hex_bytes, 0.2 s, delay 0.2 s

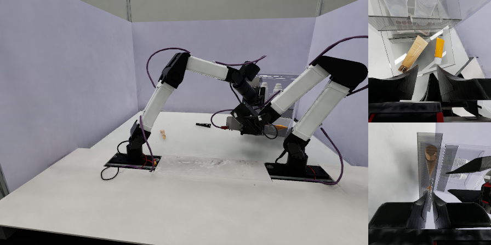R 346 299 853, 28 27 92, 6 -96 27, 8. L 356 244 907, 69 60 41, 67 -31 -68, 51. Camera 403, 0 32 95, 100 0 0

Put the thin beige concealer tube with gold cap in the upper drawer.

800800800800800800FFF7ED72B75289082C7D3668
